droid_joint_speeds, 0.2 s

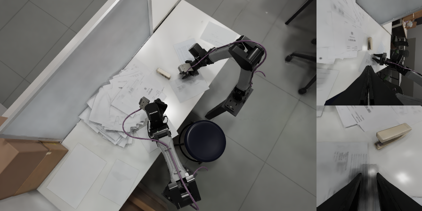R joints -4 109 45 -4 -39 -59, 346 -231 15, 32 61 -72, 88 -47 0, 31. L joints -32 91 61 -12 19 -54, 345 28 194, 43 -65 -62, 4 -68 74, 0. Camera 204 217 1166, 13 -17 -98, -80 -60 0

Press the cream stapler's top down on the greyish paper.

[-0.01, 0.00, 0.00, -0.01, -0.02, -0.01, 1.00, 0.00, 0.00, 0.00, 0.00, 0.00, 0.00, 1.00]
